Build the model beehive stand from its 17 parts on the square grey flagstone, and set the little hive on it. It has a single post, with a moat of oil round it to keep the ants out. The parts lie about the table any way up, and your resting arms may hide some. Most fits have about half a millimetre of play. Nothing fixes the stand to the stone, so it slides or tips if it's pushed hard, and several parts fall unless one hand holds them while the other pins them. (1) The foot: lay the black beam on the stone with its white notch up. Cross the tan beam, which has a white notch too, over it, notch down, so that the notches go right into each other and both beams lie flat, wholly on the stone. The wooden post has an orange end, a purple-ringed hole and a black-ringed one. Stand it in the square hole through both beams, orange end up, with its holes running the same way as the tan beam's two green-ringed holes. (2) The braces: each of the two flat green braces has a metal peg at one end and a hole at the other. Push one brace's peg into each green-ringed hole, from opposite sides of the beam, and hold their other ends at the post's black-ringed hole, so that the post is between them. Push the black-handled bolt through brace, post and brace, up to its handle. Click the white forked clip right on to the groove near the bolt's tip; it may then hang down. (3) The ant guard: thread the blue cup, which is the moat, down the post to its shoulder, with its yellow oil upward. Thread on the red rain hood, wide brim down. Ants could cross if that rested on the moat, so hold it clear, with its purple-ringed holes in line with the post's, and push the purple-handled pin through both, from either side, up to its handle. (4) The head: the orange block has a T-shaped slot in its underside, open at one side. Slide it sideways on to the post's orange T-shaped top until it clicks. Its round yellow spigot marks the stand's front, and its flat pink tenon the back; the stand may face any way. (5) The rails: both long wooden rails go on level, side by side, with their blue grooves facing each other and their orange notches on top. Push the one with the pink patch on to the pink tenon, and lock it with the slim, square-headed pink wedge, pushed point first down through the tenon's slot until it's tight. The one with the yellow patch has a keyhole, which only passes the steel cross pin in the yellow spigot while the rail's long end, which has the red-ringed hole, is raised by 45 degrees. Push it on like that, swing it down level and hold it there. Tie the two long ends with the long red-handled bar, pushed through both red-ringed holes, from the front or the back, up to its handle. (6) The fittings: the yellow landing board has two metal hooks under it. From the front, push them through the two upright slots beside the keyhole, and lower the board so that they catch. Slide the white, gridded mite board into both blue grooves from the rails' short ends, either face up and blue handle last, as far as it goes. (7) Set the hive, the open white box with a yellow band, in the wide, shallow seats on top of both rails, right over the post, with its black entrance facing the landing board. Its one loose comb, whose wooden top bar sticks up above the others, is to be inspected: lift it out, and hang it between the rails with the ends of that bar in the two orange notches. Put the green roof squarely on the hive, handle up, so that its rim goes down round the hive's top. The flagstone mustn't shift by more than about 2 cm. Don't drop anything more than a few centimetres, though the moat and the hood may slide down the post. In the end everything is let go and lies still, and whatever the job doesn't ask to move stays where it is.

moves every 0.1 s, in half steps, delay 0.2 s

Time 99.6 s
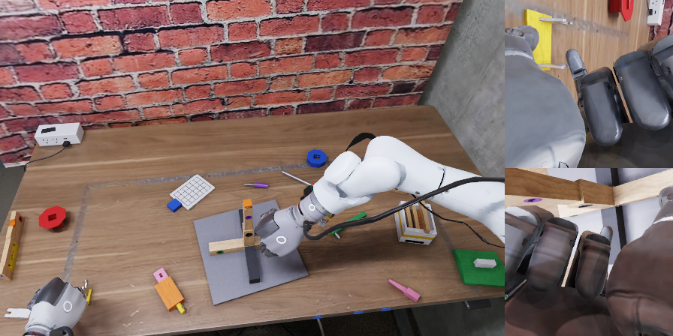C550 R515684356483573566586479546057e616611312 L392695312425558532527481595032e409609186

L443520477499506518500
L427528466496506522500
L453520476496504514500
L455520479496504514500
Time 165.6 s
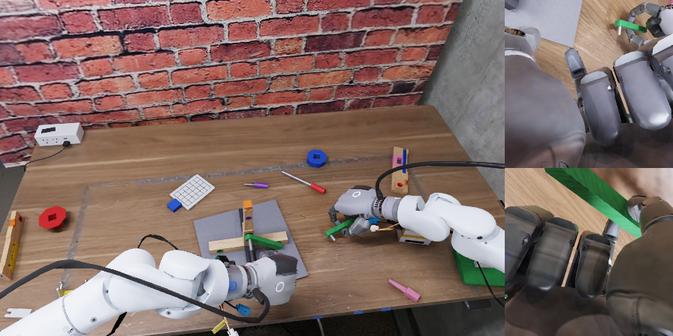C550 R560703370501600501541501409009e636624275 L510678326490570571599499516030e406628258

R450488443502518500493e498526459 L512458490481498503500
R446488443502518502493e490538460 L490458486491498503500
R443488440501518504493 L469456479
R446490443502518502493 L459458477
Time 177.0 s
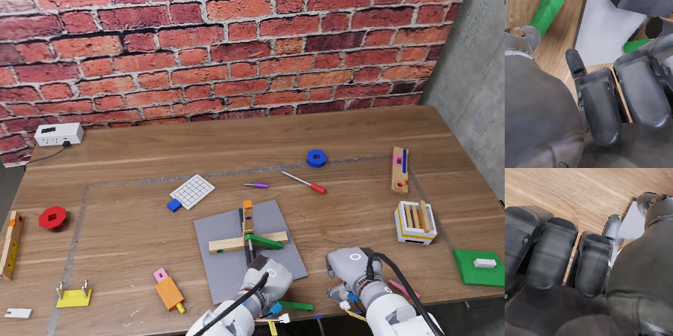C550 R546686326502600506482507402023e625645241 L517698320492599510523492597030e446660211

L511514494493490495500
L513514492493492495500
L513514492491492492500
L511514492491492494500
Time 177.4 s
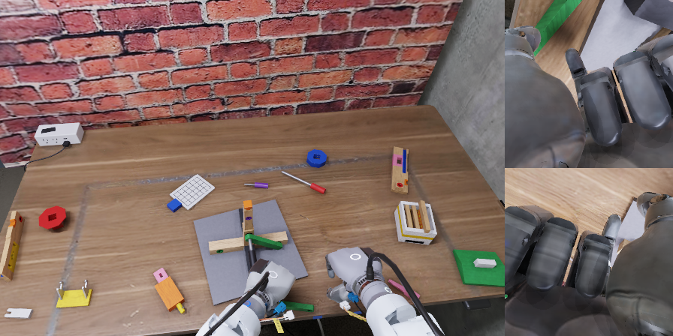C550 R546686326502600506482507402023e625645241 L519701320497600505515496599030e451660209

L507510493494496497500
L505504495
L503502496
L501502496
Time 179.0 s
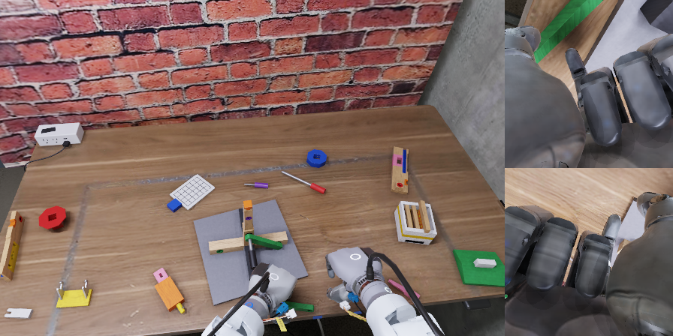C550 R546686326502600506482507402023e625645241 L521705319500600501512499599030e453661208

L498514510
L499514506
L499516504
L499512504
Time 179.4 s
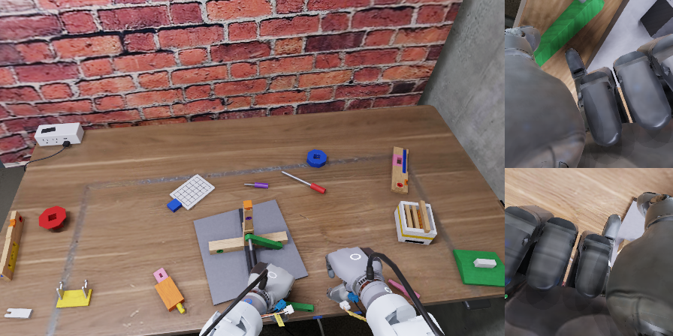C550 R546686326502600506482507402023e625645241 L520709321499600499512501599030e453661211

L499512504500500500489
L502512502500500500489
L500514502500500500495
L500508502500500500481
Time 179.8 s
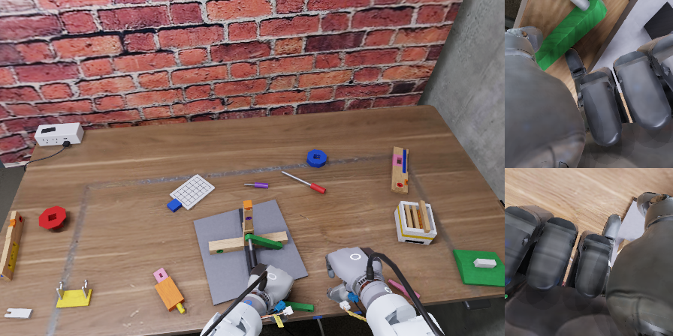C550 R546686326502600506482507402023e625645241 L520711321499600499512501599024e453661211

L500504500500500500480
L500500500500500500492
L500500500500500500492
L500500502500500500492
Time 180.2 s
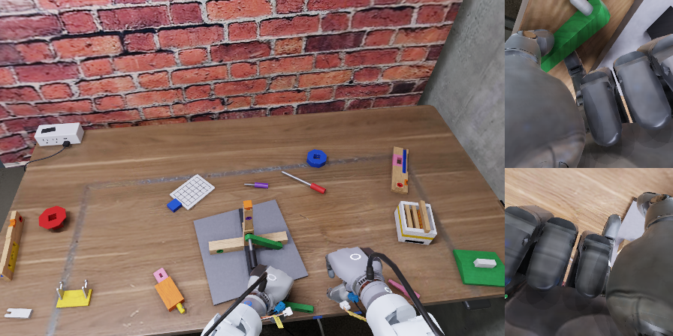C550 R546686326502600506482507402023e625644241 L521713321500600499512501599010e453661211

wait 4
R486494522498496512509 L490472500
R472488546496494522509 L480444501
R479472566501496520505 L475430506502498498492
R475464565503494519500 L459440505
R474462563501492518500 L445450503503498496492
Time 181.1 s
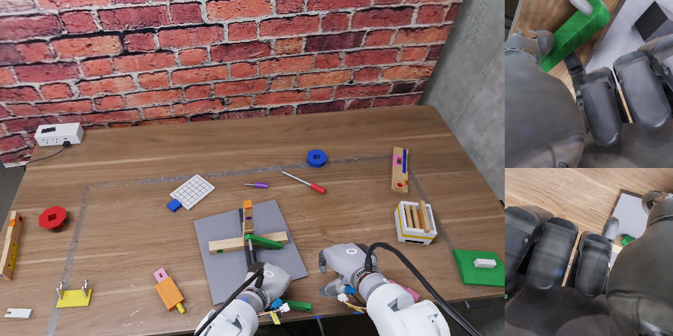C550 R542687330492600502485501401031e627643245 L518706321500600498511502599010e452661211

R472462562501492518500 L433454503
R488470547504498511500 L455472503
R481472540505496509500 L457472503502498498492
R463474539500490510500 L451464500
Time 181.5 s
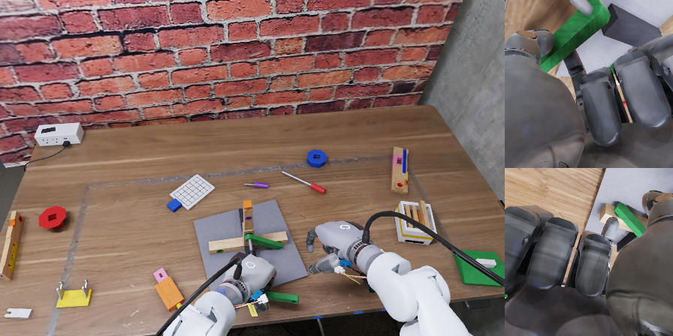C550 R536681340479598500490498400031e627643251 L509697322502600499510501599010e446659210

R457464552502488511500 L432454505500498498492
R476474539503494507500 L457470505
R470482534504494503500 L454474509502498498492
R452486531504490501500 L446468507501498496492
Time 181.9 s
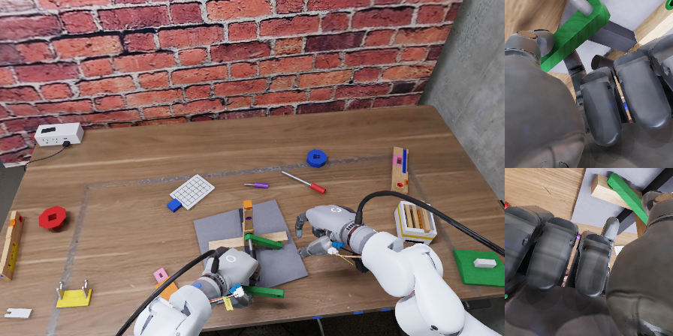C550 R529676347472596499497498400031e624646257 L500690322505600499510501600010e441657209

R439480537504486501500 L427460514502496498492
R435486536504486501500 L426462516503496496492
R434494534504486499500 L428466519503496494492
R432500530503486496500 L424470520501494494492
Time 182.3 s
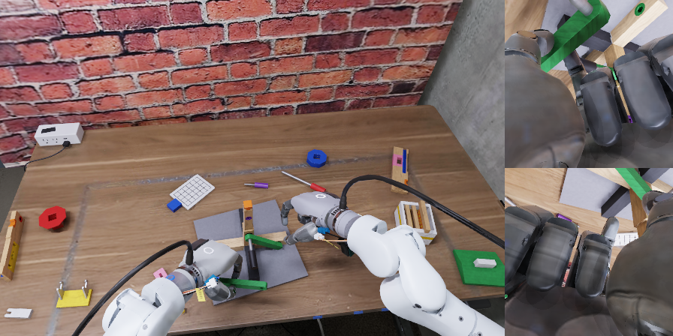C550 R520674353471596499504500400031e619648266 L490684324509600499509500600010e435655209

R433504528503488496500 L423474524501494494492
R431506527503490496500 L424476530501494492492
R431512523503490494500 L424478532501494492492
R457508513503494496500 L427486541502492490492
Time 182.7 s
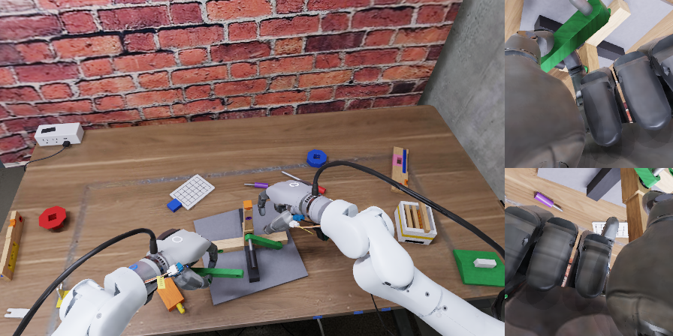C550 R507674359473596499512502401031e610651276 L477678327515599500506499600010e430653211

R485504504 L430494547502492488492
R500500502 L433498548502492486492
L443508554503492484492
L454520561503492484492
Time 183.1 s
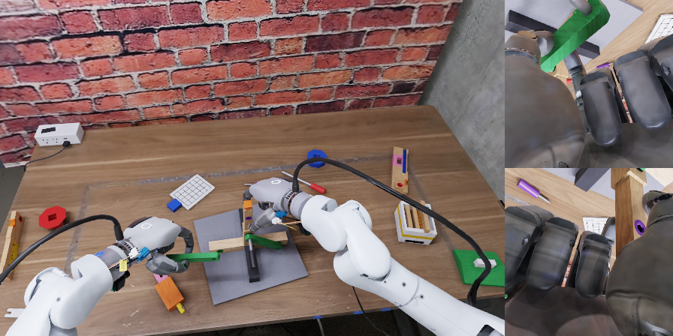C550 R500675361474597499515503401031e605652281 L464676335524597502502498600010e426651215

L461528563501492482492
L484534562501492480492
L500540563501492480492
L510544560501492480492
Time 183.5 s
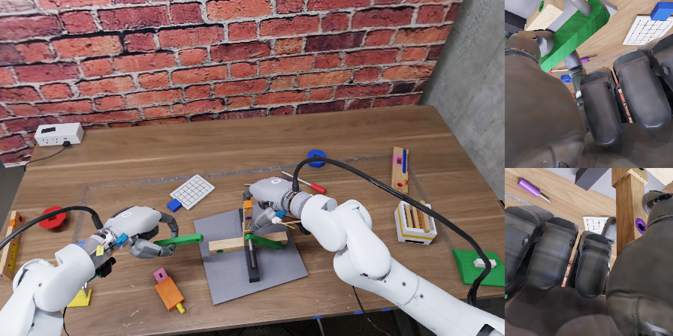C550 R500675361474597499515503401031e605652281 L456679346536593505496496600010e425652223

L521544556501492482492
L534546552501494482492
L543544549501496482492
L549542546501494482492
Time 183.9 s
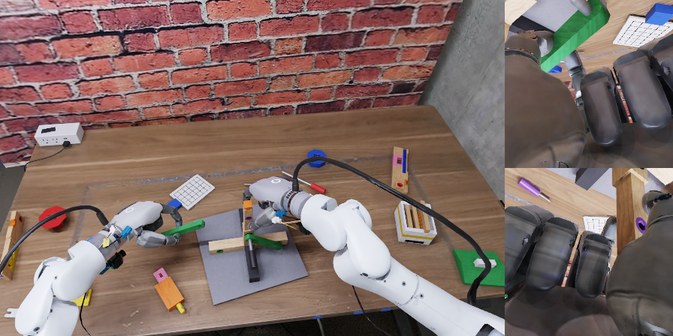C550 R500675361474597499515503401031e605652281 L457688358547588509489496599010e429655232

L556536543501494484492
L563536539501496484492
L566530531501496484492
L569526523500496486492
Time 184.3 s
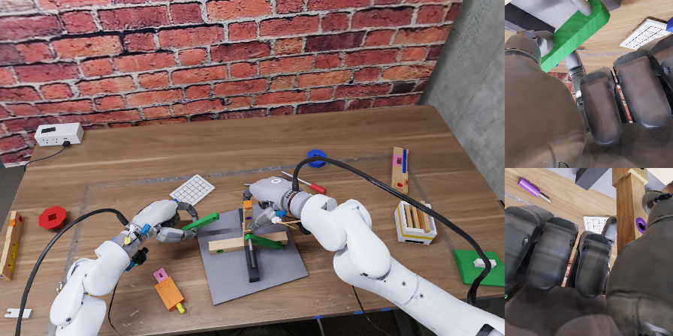C550 R500675361474597499515503401031e605652281 L466696367557582512484496599010e435658239

L564520518500496490492
L545514511499498494492
L535510508501498494492e509502506
L531508507
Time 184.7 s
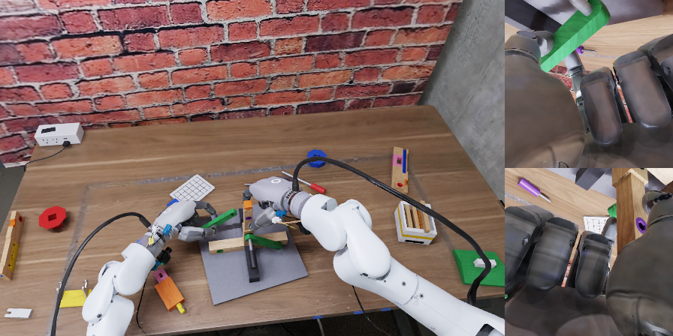C550 R500675361474597499515503401031e605652281 L478700371563577514481498598010e442660242

L532512503499500496492
L526508504
L519506505
L512502498500500498492
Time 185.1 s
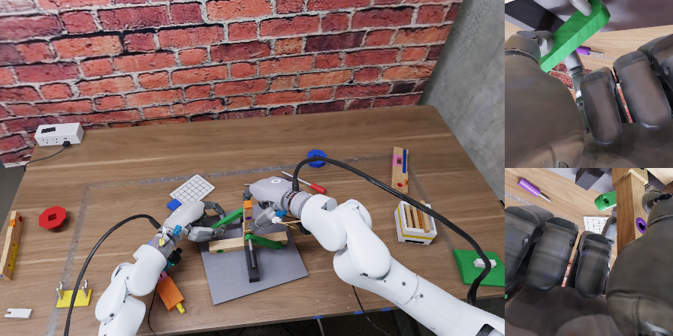C550 R500675361474597499515503401031e605652281 L483702373565574515480498598010e443661243

L508500489
L509502483
L508500485
L504500490
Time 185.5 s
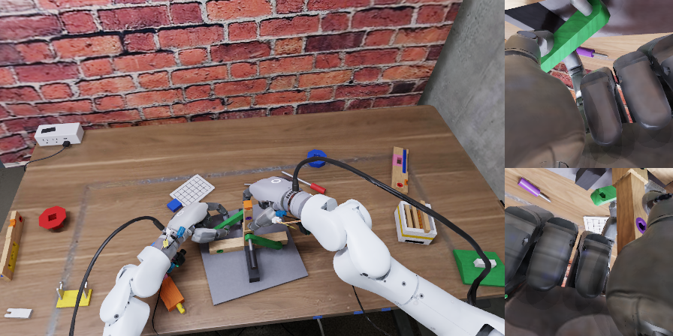C550 R500675361474597499515503401031e605652281 L485702372566574515480498598010e444661243

L503500496
L500498498
hold
hold
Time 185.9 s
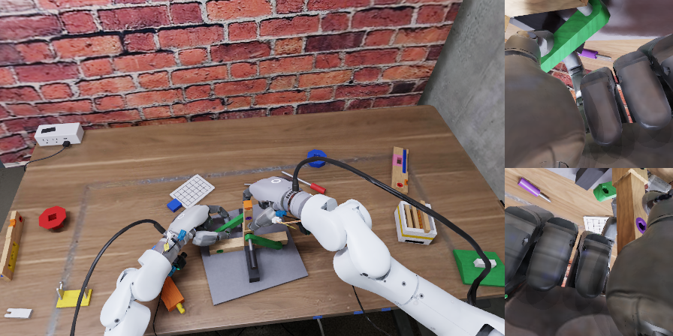C550 R500675361474597499515503401031e605652281 L486702370566574515480498598010e445662241

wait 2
R498512500
R494522499498498498500
R492526497
R494514497
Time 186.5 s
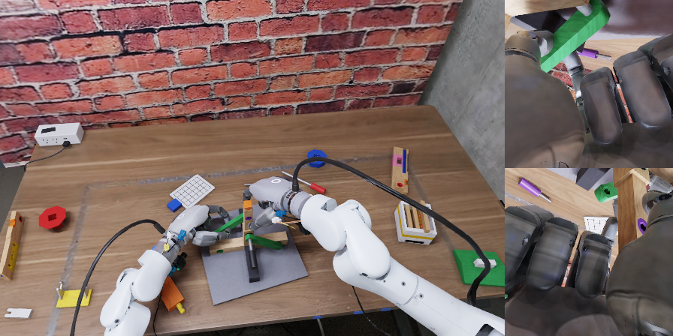C550 R500676362475597499515503401031e605652281 L486702370566574515480498598010e445662240

R496508499
R494510499
R494514497
R494516497
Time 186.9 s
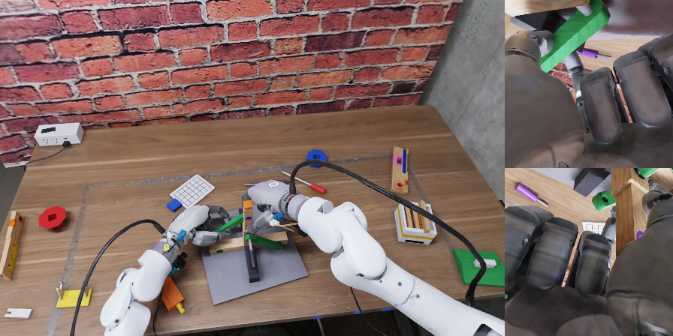C550 R499679362476597498516502401031e604652281 L486702370566574515480498598010e445662240

R494518497
R495514495
R497508495500500500467
R497502495500500500467
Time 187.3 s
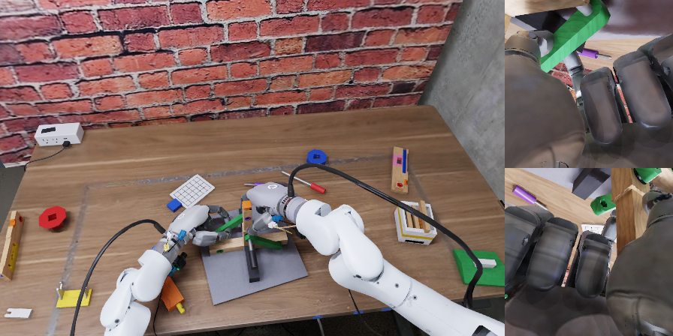C550 R499681362476597498516502401031e603653281 L486702370566574515480498598010e445662240

R498502498500500500483
R498502498500498502483
R498502498500498502483
hold
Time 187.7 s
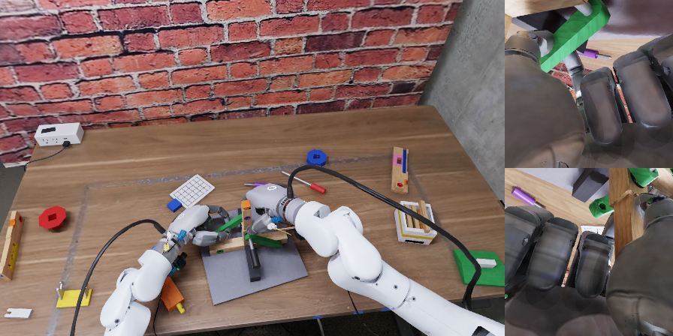C550 R499682362476597499516502401019e603653280 L486702370566574515480498598010e445662240

hold
hold
hold
L498500500502496498493
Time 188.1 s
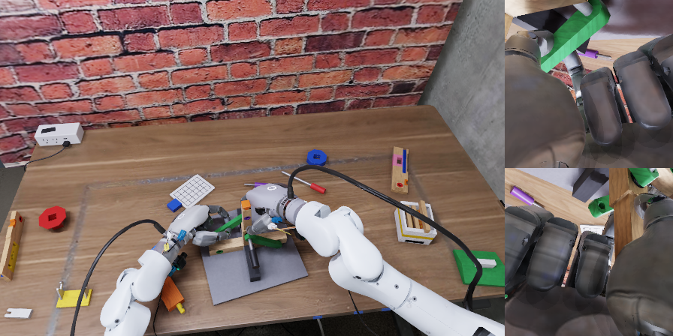C550 R498682362475597498516503401019e604653280 L486702370566574515480498598010e445662240

L496498499505492497493
L497500491504494499493
L500500488
L502500490
L499500492
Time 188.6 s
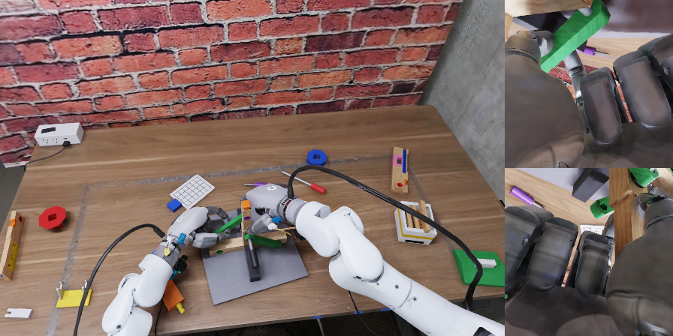C550 R498682362475597499516503401019e604653280 L485702369566573519476496597010e446662238

L499500492
L499500492
L502502488
L505504485
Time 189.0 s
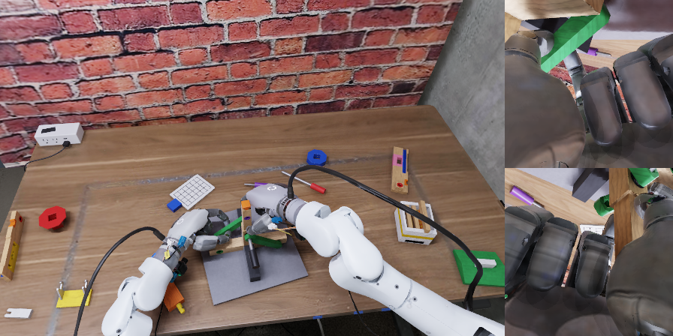C550 R498682362475597499516503401019e604653280 L486702368566573519476496597010e446662236

L504504488
L504504488
L505504485
L505504485
